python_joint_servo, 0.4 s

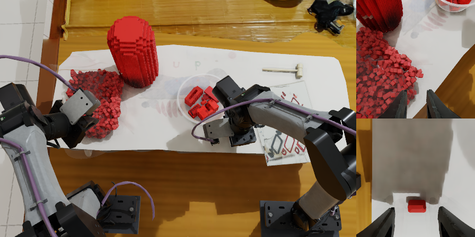R joints 38 102 57 -47 0 -65, 223 -102 24, -3 -2 -100, 97 22 -3, 41. L joints 33 63 50 -69 39 77, 210 287 173, 44 -47 -77, -72 -69 1, 19. Camera -47 50 933, 33 2 -94, 4 -100 -1
right.servo_j([0.656, 1.783, 0.995, -0.818, 0.000, -1.138])
right.gripper.move(0.041)
left.servo_j([0.583, 1.104, 0.871, -1.201, 0.681, 1.337])
left.gripper.move(0.019)

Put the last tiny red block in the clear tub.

right.servo_j([0.657, 1.789, 0.973, -0.766, -0.002, -1.129])
